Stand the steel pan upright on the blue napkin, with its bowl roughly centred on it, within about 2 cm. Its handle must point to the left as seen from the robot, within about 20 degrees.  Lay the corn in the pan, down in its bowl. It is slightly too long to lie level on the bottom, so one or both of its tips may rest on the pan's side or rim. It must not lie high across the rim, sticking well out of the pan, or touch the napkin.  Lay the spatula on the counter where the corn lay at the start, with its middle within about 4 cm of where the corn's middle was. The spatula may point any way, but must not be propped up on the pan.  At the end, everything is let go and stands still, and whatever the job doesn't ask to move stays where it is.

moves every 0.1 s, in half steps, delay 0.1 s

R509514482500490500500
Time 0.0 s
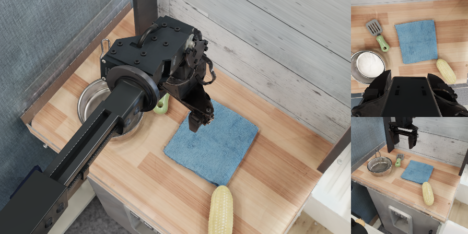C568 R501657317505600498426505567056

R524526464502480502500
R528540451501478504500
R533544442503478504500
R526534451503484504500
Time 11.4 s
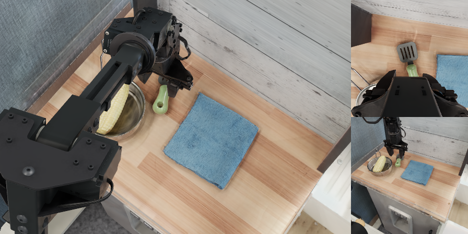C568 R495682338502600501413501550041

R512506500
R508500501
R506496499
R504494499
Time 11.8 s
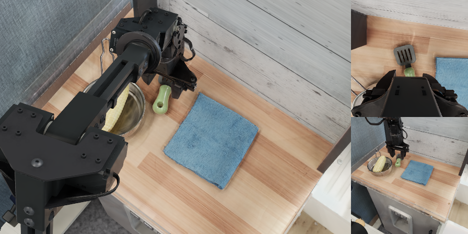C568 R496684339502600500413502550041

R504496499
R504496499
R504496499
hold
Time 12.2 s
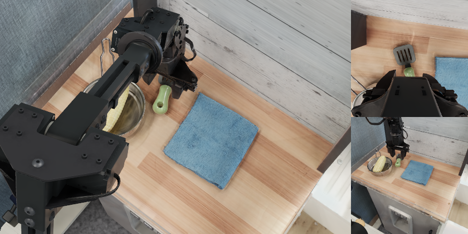C568 R497684339501600500414501550041

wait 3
R498514500
R496526501
R498534498
R498536498
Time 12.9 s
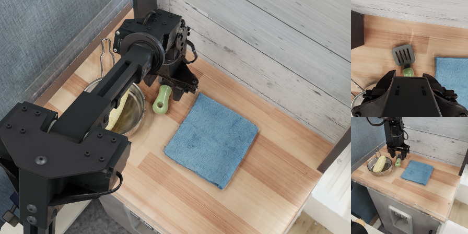C568 R497686339500600499414501551041

R497528496
R495522497
R497514496500500500460
R497508496500500500460
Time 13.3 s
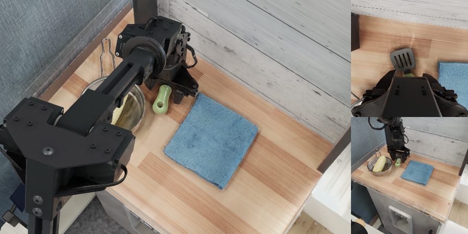C568 R497689339500600499414500551034

R498506498500500500474
R497506496498500500484
R498504498500500500484
R497506496500500500484
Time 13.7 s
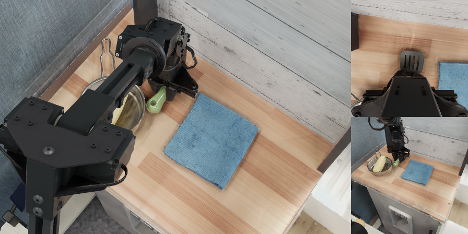C568 R497690339500600500414500551017

R500488500
R498472502
R501446504
R501428504
R504442510
R504468510506500497490
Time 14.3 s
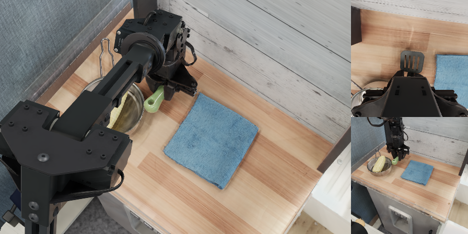C568 R496684338499600496414501551017

R503486504
R503490504
R501490504
R503488504
R502492502
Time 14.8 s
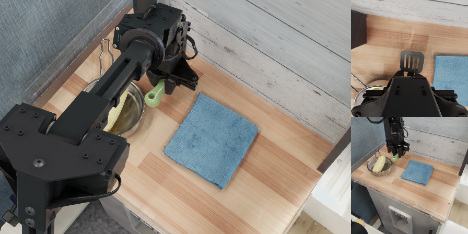C568 R497682338499600497414501551017

R503494504
R500494502
hold
hold
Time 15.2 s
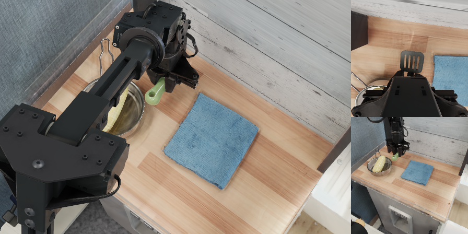C568 R497682339499600498414500551017

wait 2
R508502474500504500490
R519500452500508498490
R526502433500512500490
R529506428502512500490
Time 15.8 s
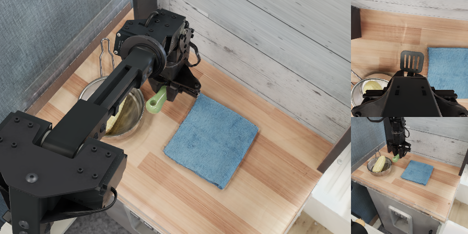C568 R498681333499600497416501554017

R531504426500510500490
R519504452500506500490
R519506452500508500490
R520508438500508500490
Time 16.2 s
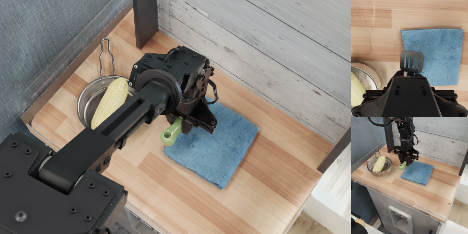C568 R503681321499600497418501558017

R526510425500512500490
R520506448500508500490
R518508448500508500490
R520512438500510500490
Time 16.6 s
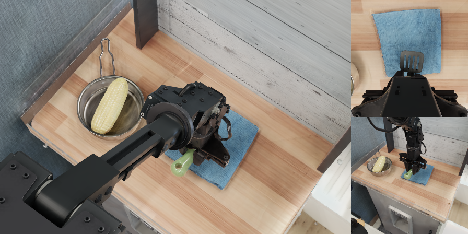C568 R507682310499600497421501561017

R524514425500514500490
R520510448500510500490
R515514453500510500490
R515518453502510500490
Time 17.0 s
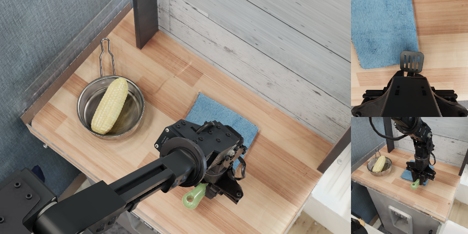C568 R511684299499600497425501566017

R514518451500512500490
R512514462500510500490
R507512468500508502490
R506510473500506502490
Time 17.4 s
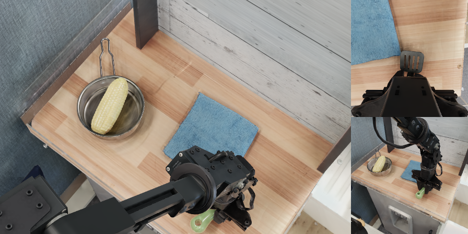C568 R514687292498600497428501570017

R505508479
R502512489
R497518496
R495522497
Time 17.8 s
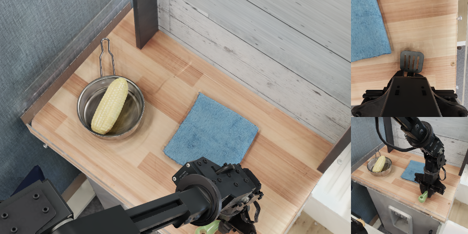C568 R515687289499600498429501571017

R495522495
R495520495
R493518493
R493512493
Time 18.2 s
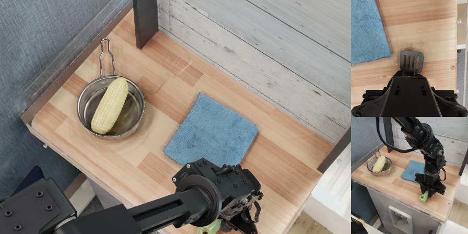C568 R516688290501600500429501571017

R493510493
R493510495
R495510495
R495510495
R495508497
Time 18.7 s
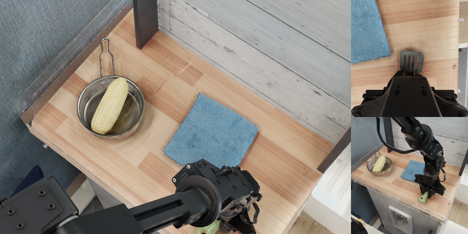C568 R515689290500600499429501571017

R498506498
hold
hold
R500500498500502500516
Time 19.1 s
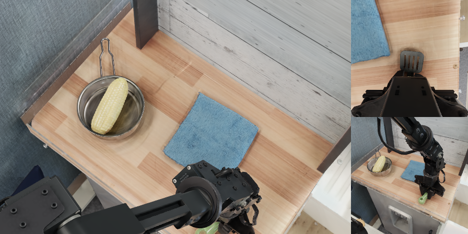C568 R515690289500600499430501571017

R500500498500500500516
R500488500500500500512
R500476500
R502460502
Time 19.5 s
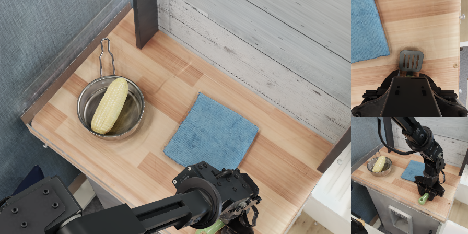C568 R515690289499600499430500571031

R502448502
R490448526501492496493
R476456551503484493493
R475470547503484495495
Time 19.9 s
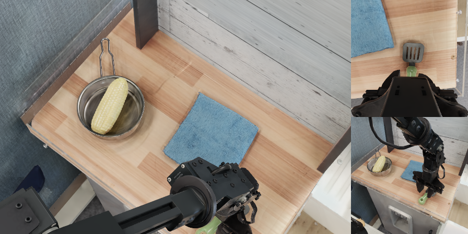C568 R512684290497600498429499571027

R471474547501482496500
R465476556502484498500
R465476558503482495500
R463480559501484496500
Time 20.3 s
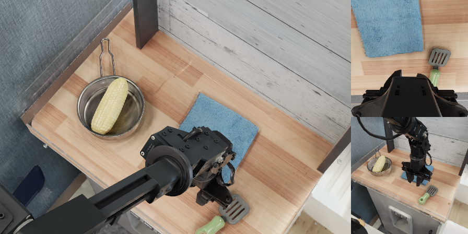C568 R506681299497600498423499564024

R459484561502484498500
R463484557502484498500
R460488555500484498500
R459494557500484498500
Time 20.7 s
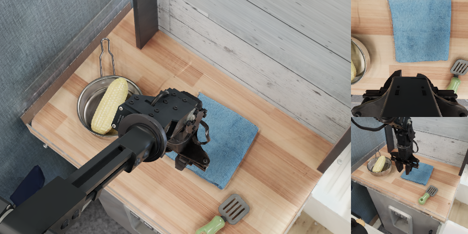C568 R499678310499600501418499557024

R462498551500484498500
R475496532500488498500
R480498526500490498500
R482502527500490498500
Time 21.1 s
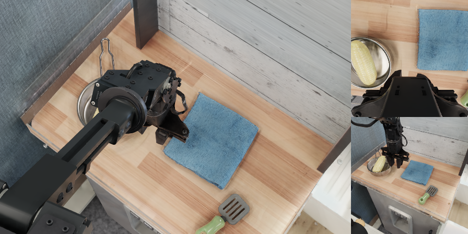C568 R493678318499600501414499551024

R480504526498490498500
R483502523500490498500
R487500518500492498500
R490498516500492498500
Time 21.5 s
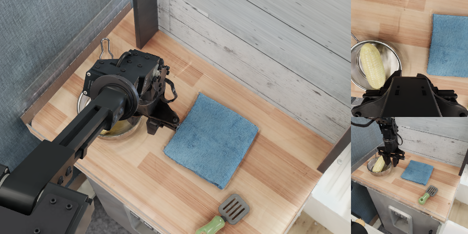C568 R489679322499600500412499547024

R490498516500494498500
R490498516500494498500
R490498516500492498500
R492496513500494498500
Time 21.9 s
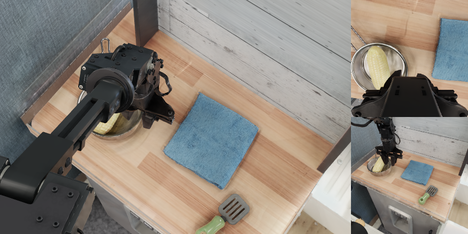C568 R488680325499600500410499544024

R495494507
R497494505
R499494504
R499494504
R499494504
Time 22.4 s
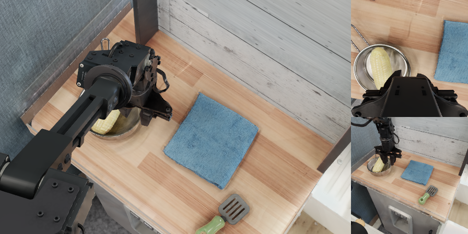C568 R487680325499600500410499543024

hold
hold
hold
hold
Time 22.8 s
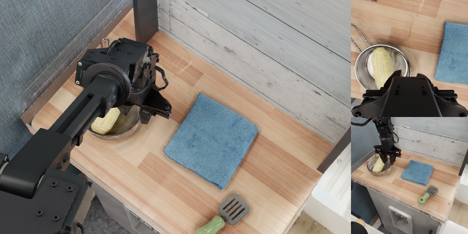C568 R487680326499600500409500542024

hold
R500518498
R499534496
R499544494
R499546494
R497534494
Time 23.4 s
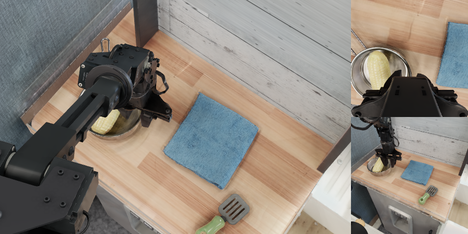C568 R487685326500600500409500542024

R499524494
R499514496500500500476
R497508496500500500476
R497506496500500500490
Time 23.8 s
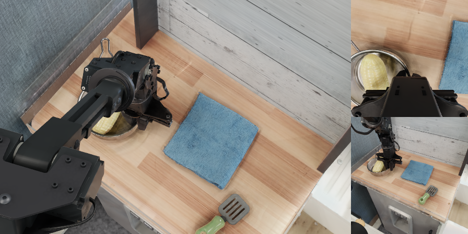C568 R487688326500600499409500542009

R499506494500500500494
R499506496500500500494
R497506496500500500494
R500488498
R500472500
R500446502
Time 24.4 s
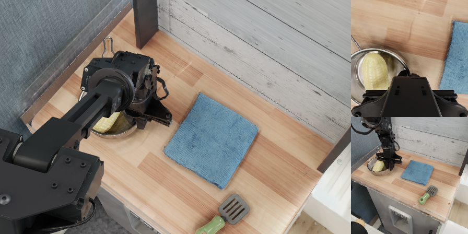C568 R487688326500600500409500542007

R500430502
R501448508
R504470512508500499494
R503486506
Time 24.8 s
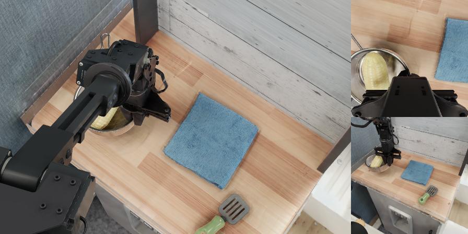C568 R487681325499600497409500542006

R501486506
R501488504
R503488504
R501490504
R501492504
R500496502
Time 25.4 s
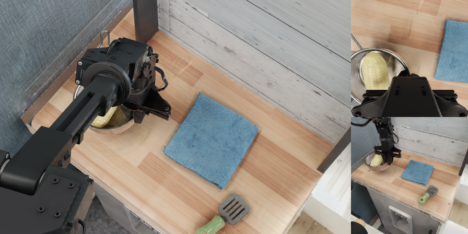C568 R487680325499600498409500542006

hold
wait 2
R528500497500486500494
R554500495500474502494
R570504493500472502494
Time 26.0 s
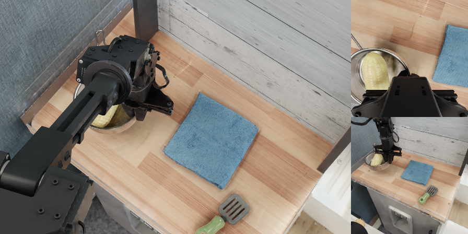C568 R489679326500600499405500533006

R575508490498470502494
R571512490499470504494
R571520490497470507494
R573522488497472507494
